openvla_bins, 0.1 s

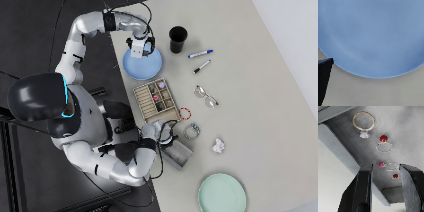R 35 172 851, 15 54 83, 88 -45 14, 22. L -76 -253 897, -1 26 97, -99 -16 3, 83. Camera 913, 0 -26 -97

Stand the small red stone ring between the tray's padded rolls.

126 128 132 128 127 127 50 128 128 128 128 128 128 255
